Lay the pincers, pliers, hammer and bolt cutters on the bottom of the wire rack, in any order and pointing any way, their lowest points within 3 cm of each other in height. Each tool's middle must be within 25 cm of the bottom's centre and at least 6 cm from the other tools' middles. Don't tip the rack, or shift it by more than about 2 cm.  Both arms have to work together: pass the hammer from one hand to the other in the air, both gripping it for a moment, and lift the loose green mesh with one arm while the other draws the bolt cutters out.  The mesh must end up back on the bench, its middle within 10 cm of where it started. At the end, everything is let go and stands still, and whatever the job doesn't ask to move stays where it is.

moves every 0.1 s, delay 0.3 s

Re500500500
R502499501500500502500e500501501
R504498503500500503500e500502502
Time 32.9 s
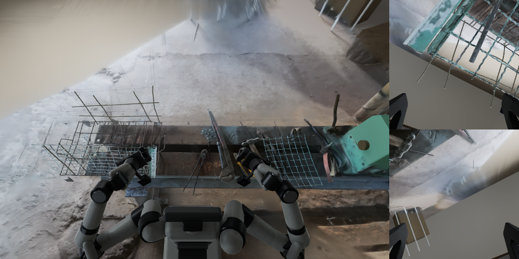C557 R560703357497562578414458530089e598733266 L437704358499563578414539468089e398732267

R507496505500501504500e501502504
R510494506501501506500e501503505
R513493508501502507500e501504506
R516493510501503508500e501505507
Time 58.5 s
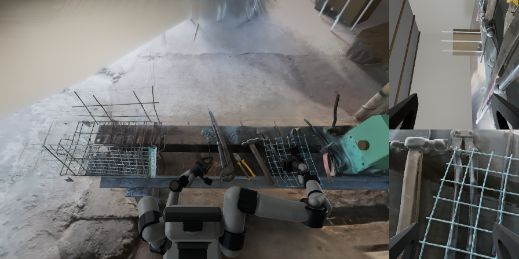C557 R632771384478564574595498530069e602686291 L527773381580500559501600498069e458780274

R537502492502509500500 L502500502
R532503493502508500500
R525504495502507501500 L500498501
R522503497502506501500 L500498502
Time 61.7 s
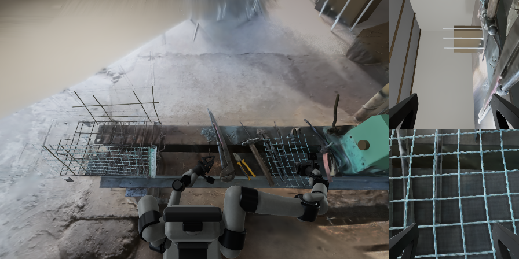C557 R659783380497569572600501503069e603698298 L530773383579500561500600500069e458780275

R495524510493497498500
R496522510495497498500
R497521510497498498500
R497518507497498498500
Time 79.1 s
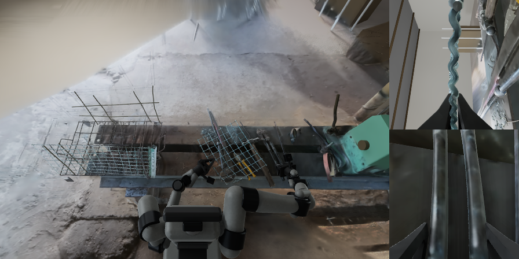C557 R636802387485568572598500521051e602707303 L530773383579501561500600499005e457780276

R501455507511500503490
R500448510511500502490
R499446512510500502490
R497443514509499502490
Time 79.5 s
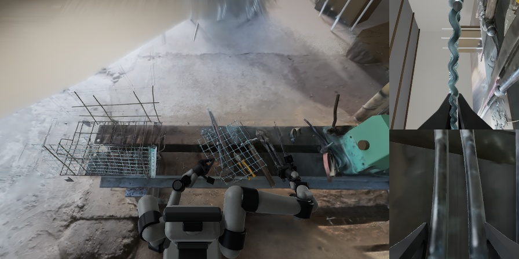C557 R635797384482564574597500523051e603703300 L530773383579501561500600499005e457780276

R495437517510499502490
R496431523511499501490
R498429524512499501490
R501438520511500500490
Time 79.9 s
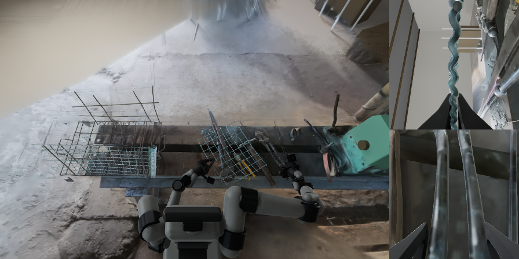C557 R633786382480562576597502525051e603695295 L530773383579501561500600499005e457780276

R503447517509501500490
R504460515508502501490
R504467515508501501490
R503470515508501501490
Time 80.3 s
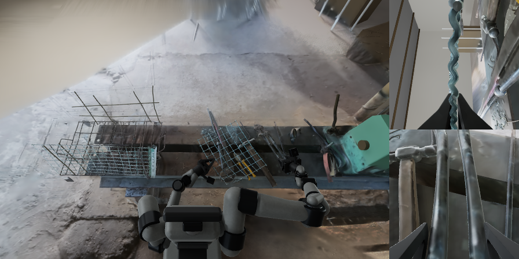C557 R630772385477558578596501528051e602687291 L530773383579501561500600499005e457780276

R503470515508501501490
R504470515508502500490
R504470515508502500490
R503474513507501500490
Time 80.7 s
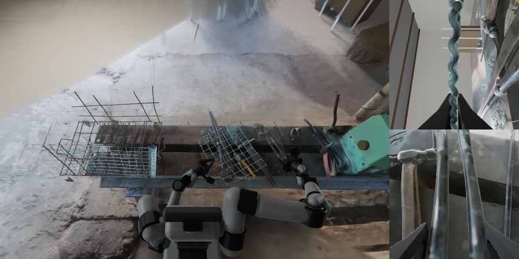C557 R630771385476559577596502529051e601686290 L530773383579501561500600499005e457780276

R503483509505501500490
R501493504
hold
hold
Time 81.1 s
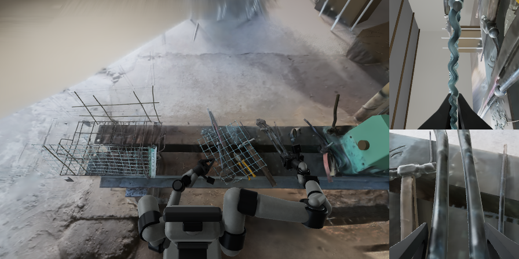C557 R630764388477554581596500527051e601685290 L530773383579501561500600499005e457780276

hold
R496500500
R493499501
R486495503
R481491505
R475487507
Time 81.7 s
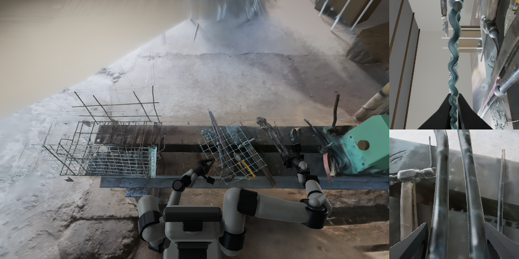C557 R630763389477553582596500527051e601684290 L530773383579501561500600499005e457780276

R471486508
R468487508500497498490
R466489507500496498490
R465492507500494497490
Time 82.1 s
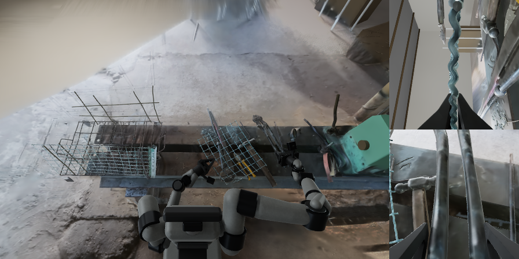C557 R621760391478552582597502525051e600682288 L530773383579501561500600499005e457780276

R463495507500492496490
R471498505500492497490
R469499506500491497490
R464500506500489497490
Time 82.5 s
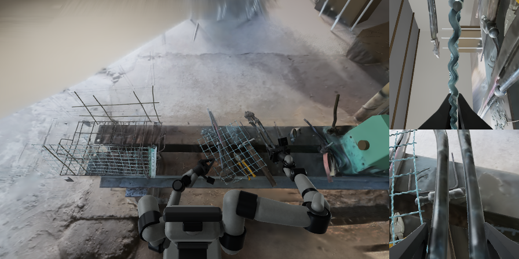C557 R608755394475552582596503528051e599679286 L530773383579501561500600499005e457780276

R462500507501489497490
R459499509501488498490
R458498509501488497490
R462498509501488497490
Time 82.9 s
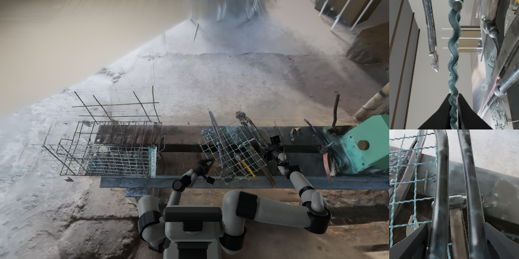C557 R598755396468552579593502536051e599679286 L530773383579501561500600499005e457780276

R460496509502488497490
R459496510502488497490
R459497509501488498490
R458497509502488498490
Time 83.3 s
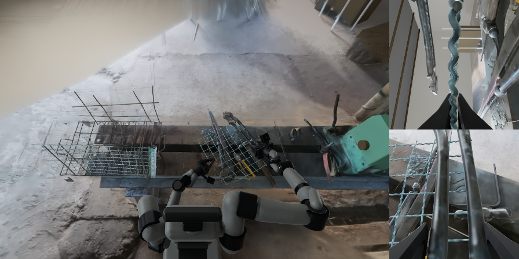C557 R584755399460553575589503546051e600681289 L530773383579501561500600499005e457780276

R458497508502488497490
R459497508502488497490
R457497508502488498490
R457496508502488498490
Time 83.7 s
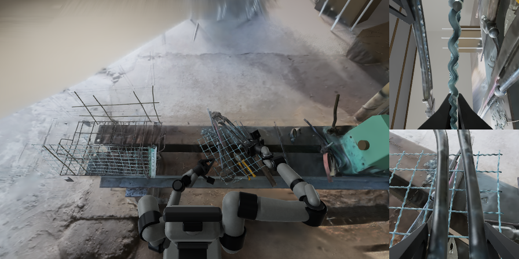C557 R571754402451553570583503556051e600683292 L530773383579501561500600499005e457780276

R458496507502488498490
R457496507503487498490
R455497507503487498490
R457498506502488498490
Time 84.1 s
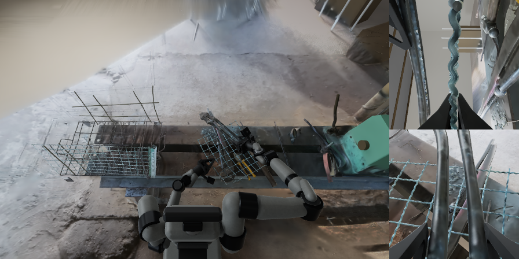C557 R558753405444553564577503564051e600686297 L530773383579501561500600499005e457780276

R458498506502490498490
R458498506503491497490
R461498506503491497490
R459498505503492498490
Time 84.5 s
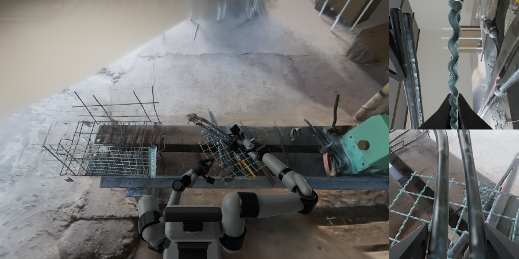C557 R543753407436552557568504573051e599689304 L530773383579501561500600499005e457780276

R458499505503493498490
R460499505503494498490
R459499504503493498490e488506521
R458498505504494498490e487506522
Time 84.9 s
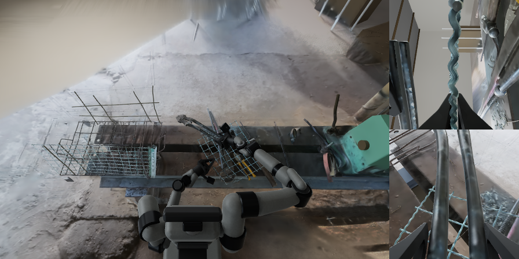C557 R530753409433553552563504578051e597693310 L530773383579501561500600499005e457780276

R460498504504494498490
R457499501503494499490
R456501501502494498490
R459500503503494498490
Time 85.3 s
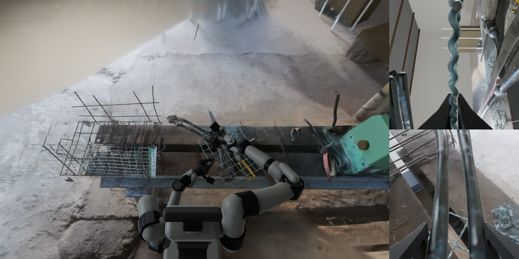C557 R516753411431553549559503581051e593695318 L530773383579501561500600499005e457780276

R458498503504494499490
R456497504504494499490
R458497504504494499490
R457496503504494499490
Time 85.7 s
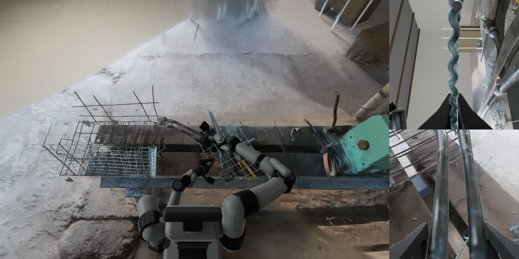C557 R503754411429554545555504583051e588699325 L530773383579501561500600499005e457780276

R456496503505494499490
R458496503505494499490
R456495502505494499490
R455495503505494499490
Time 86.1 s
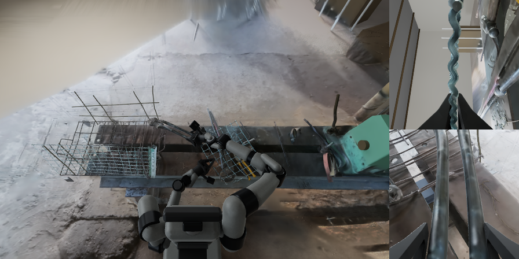C557 R489755412427554542552504585051e582703332 L530773383579501561500600499005e457780276

R457495503505495500490
R455494502505494500490
R454495502504494500490
R456497501504494500490
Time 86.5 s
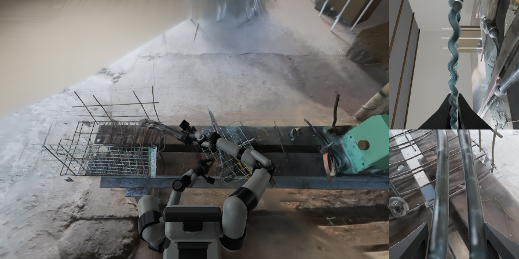C557 R476756413425554539548504588051e573706339 L530773383579501561500600499005e457780276

R455496500504494500490
R453496500504494500490
R456497499504494500490
R455500497504494500490
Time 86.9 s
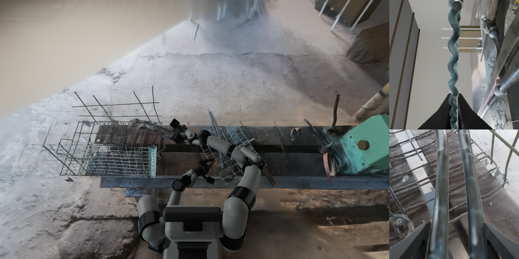C557 R463756415424554536545503589051e563709344 L530773383579501561500600499005e457780276

R454505498504495500490
R465503498503496500490
R467507497503496500490
R465512500504497500490
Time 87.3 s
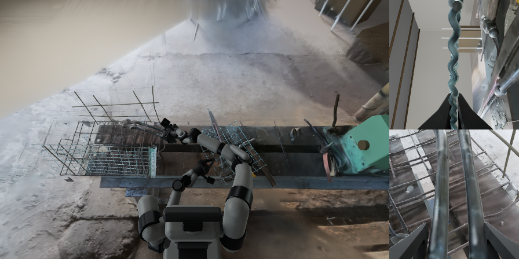C557 R450757417423554534542502591051e552711348 L530773383579501561500600499005e457780276

R462517500504497500490
R460517497503496501490
R458515496503496501490
R456514495503496501490
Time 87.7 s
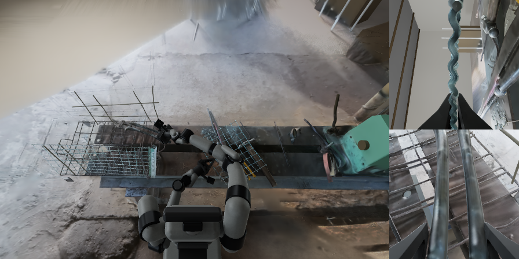C557 R441764419424555534542502591051e542715349 L530773383579501561500600499005e457780276

R457513493503495501490
R458513492503495501490
R462514491503495501490
R466513490503495500490
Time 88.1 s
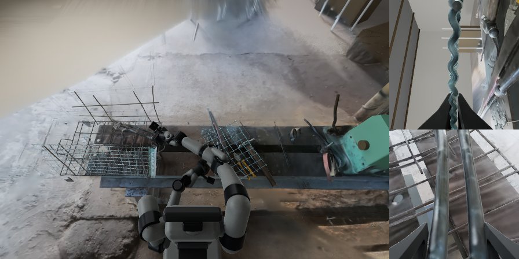C557 R432774422425556534543502590051e529718349 L530773383579501561500600499005e457780276

R471513488503495500490
R474513487503494500490
R476508486502494500490
R476504484502494499490
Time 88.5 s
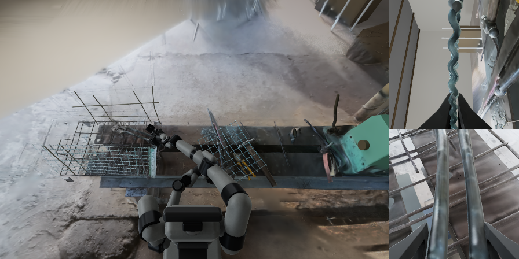C557 R427783424425557535543502590051e516719347 L530773383579501561500600499005e457780276

R475502485502494500490e493511497
R479506486502494499490e496516497
R482508486502495498490
R484509486501495497490
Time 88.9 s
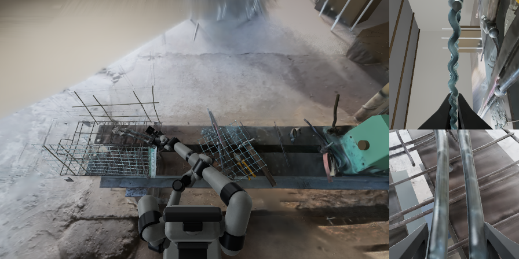C557 R425788424425557534543502590051e510720345 L530773383579501561500600499005e457780276

R485510485501495497490
R485511485501495497490
R486509487501495496490e497517494
R486508487501495497490e496516494
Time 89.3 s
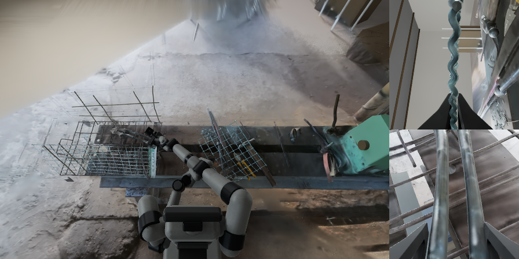C557 R423790424424556534542502591051e510725345 L530773383579501561500600499005e457780276

R487508487501495497490
R488509488501495497490
R488506488501495497490
R488505487501496497490
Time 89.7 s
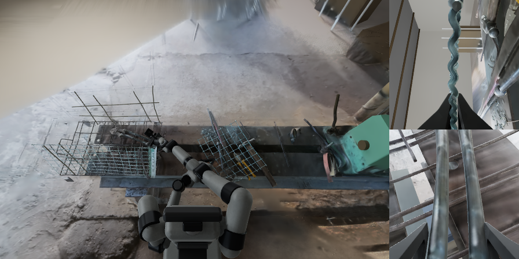C557 R423793423425557533542502591051e510730344 L530773383579501561500600499005e457780276

R489504487501496497490
R489504487501496497490
R490505488500496497490
R491504488500497497490
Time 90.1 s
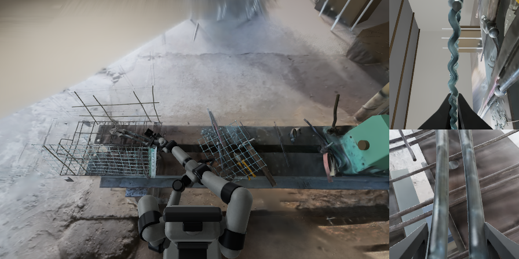C557 R422794424424556533541502591051e509731343 L530773383579501561500600499005e457780276

R491503490500497498490
R495503493e499505498
R500502499
R501501500
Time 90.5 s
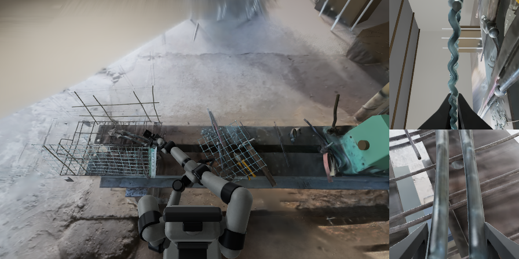C557 R420794422425558532539499592051e509731343 L530773383579501561500600499005e457780276

R502502500
R501501501
R502502501
hold
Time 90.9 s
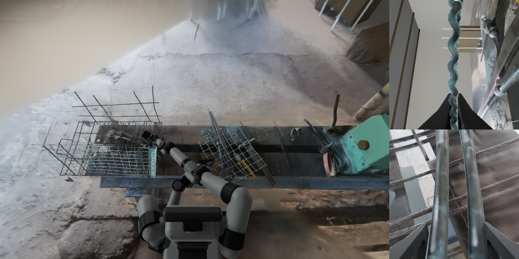C557 R419795420424558531538500593051e508732342 L530773383579501561500600499005e457780276

hold
hold
R501501501500500499516
R501501500500500499516
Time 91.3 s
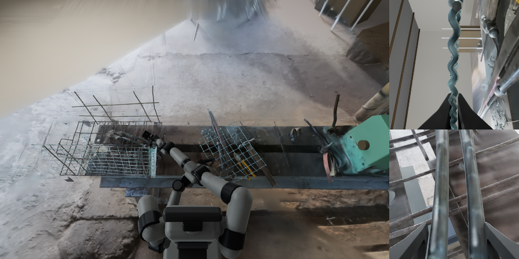C557 R419795420424558531538501593051e508732342 L530773383579501561500600499005e457780276

R500500499500500500514
R501502499
hold
R502502500
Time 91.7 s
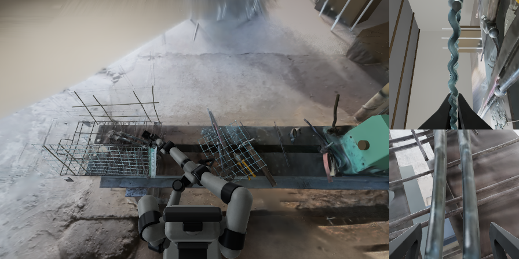C557 R419794420425558531537499593064e508732342 L530773383579501561500600499005e457780276

R501502500
R504496499
R505489498
R513476500
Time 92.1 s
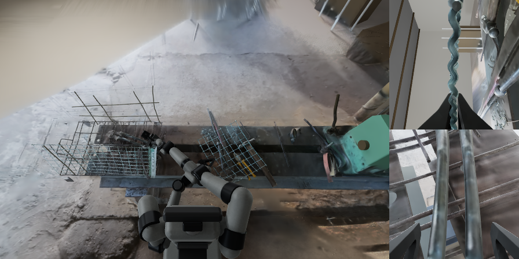C557 R419794420424558530537500593065e509731342 L530773383579501561500600499005e457780276

R519467502e539509506
R519472501e534510504
R517480500
R510495497
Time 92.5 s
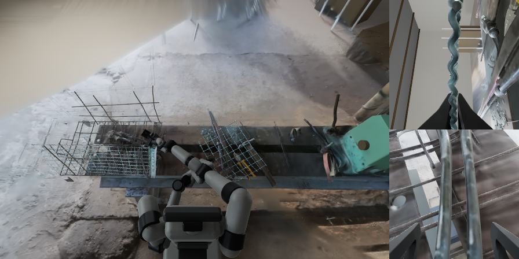C557 R420787419424557530537500593065e515730344 L530773383579501561500600499005e457780276

R504499499
hold
hold
hold
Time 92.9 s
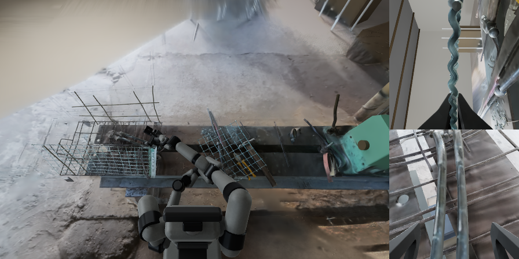C557 R425779419424558531538499593065e524733345 L530773383579501561500600499005e457780276

R499499499
R499500499
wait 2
Re500486504
Re497472507
R503498504e494464507
R504497506e490463504
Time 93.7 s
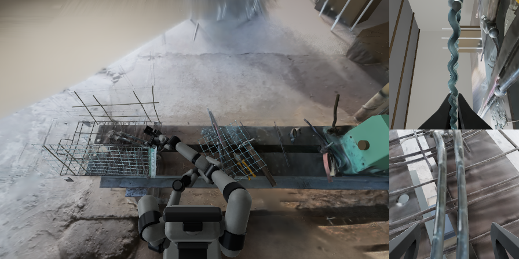C557 R425779418424558530537500593065e524732346 L530773383579501561500600499005e457780276

R504499506e489471501
R507499509503502498500
R506497508503502499500
R505500505
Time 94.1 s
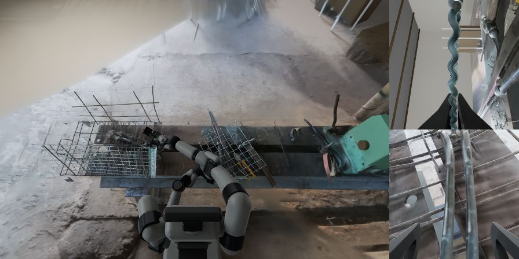C557 R424780417423558528536503593065e522722347 L530773383579501561500600499005e457780276

R505501506
R503500504
hold
hold
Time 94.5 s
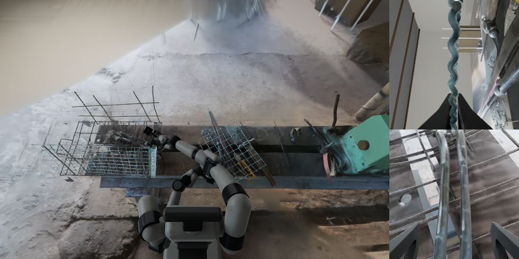C557 R426780418424558531537500593065e521719348 L530773383579501561500600499005e457780276

hold
hold
hold
hold
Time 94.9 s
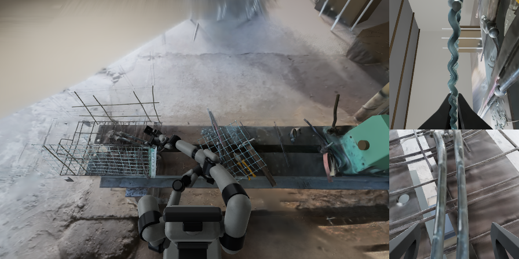C557 R426779419425558531538500593065e521718348 L530773383579501561500600499005e457780276

R504497499
R508494498
R519487498500500498500
R530484498499501496500
R539477499499501496500
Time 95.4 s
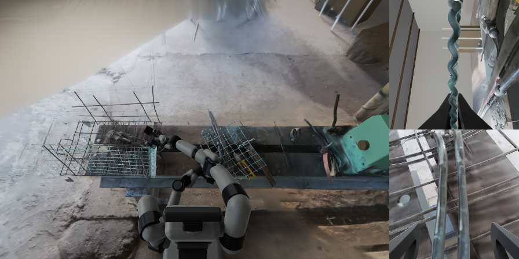C557 R425778418424557531537500593065e522717348 L530773383579501561500600499005e457780276

R543474498499501496500
R546474498499501496500
R546475497499501496500
R544480498500502496500
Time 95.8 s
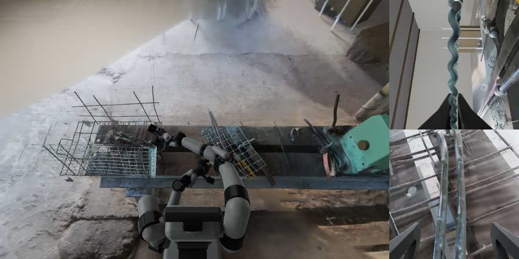C557 R435770416426560530537500593065e535713349 L530773383579501561500600499005e457780276

R541485499500503497500
R533490498499502498500
R534493499500503498500
R537495497500504499500
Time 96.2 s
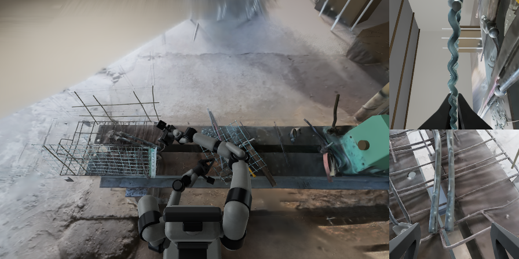C557 R451759414428563530539500592065e550705348 L530773383579501561500600499005e457780276

R537496498500504499500
R538497500500505499500
R538495499500505500500
R536496498500504500500
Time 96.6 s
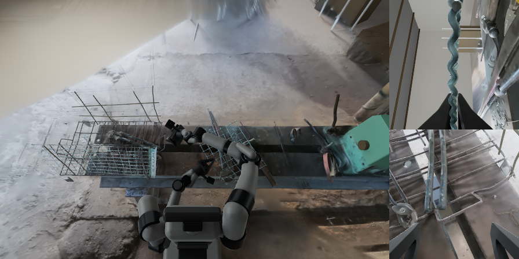C557 R464757413431564533542500591065e561700344 L530773383579501561500600499005e457780276

R538497499500505499500
R538496498500505500500
R536495498500505500500
R537496498500505500500
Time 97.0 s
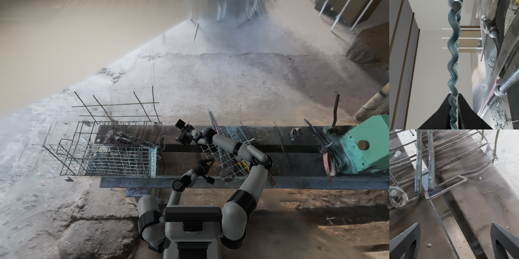C557 R478755412433564537548499588065e571697339 L530773383579501561500600499005e457780276

R537496497500505500500
R536496497500504500500
R537496498500504500500
R537496497500504500500
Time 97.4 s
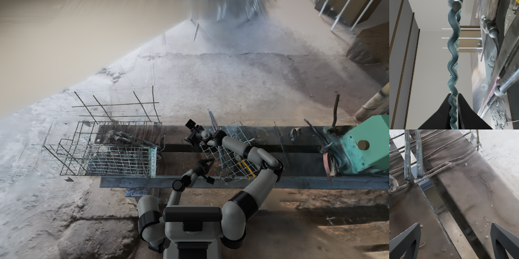C557 R492753411436564542554500584065e579693333 L530773383579501561500600499005e457780276

R535496496499505500500
R535497495499505500500
R535496494500505500500
R531498494500504500500
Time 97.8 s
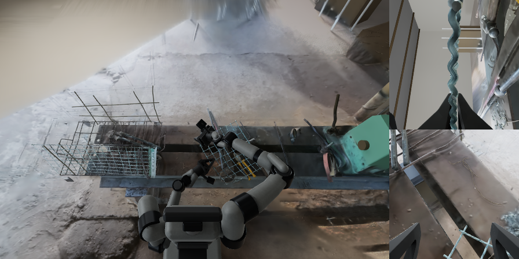C557 R507752411439564546560499580065e585690325 L530773383579501561500600499005e457780276

R531500491499505499500
R531501487499506499500
R522501490499504500500
R522503489499506499500
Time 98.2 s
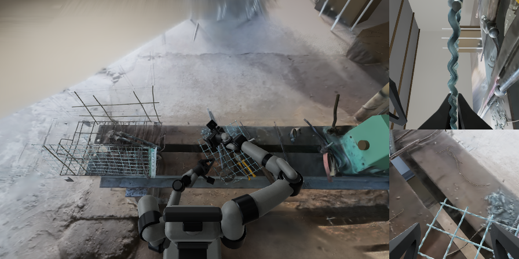C557 R520751409443565550565499576065e590686317 L530773383579501561500600499005e457780276

R524505484499507499500
R529508480498508499500
R533507482498509499500
R530506481499509499500
